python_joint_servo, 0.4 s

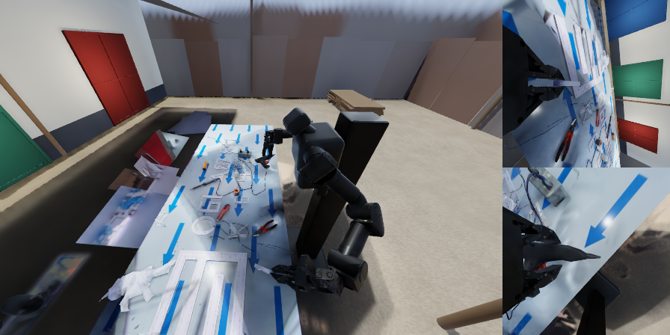R joints 48 -45 -33 -139 -157 -62 -76, 196 -459 80, 11 10 -99, -68 74 0, 55. L joints 47 10 58 -108 19 3 -66, 183 515 113, 82 -26 -52, -32 -95 -3, 15. Camera 273 809 944, 4 -79 -61, -100 -5 0
right.servo_j([0.838, -0.777, -0.574, -2.418, -2.742, -1.077, -1.334])
right.gripper.move(0.055)
left.servo_j([0.820, 0.168, 1.021, -1.885, 0.329, 0.052, -1.151])
left.gripper.move(0.015)

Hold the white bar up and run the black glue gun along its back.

right.servo_j([0.973, -0.840, -0.693, -2.495, -2.766, -0.797, -1.332])
right.gripper.move(0.014)
left.servo_j([0.864, 0.059, 0.865, -2.009, 0.262, -0.296, -1.083])
left.gripper.move(0.000)
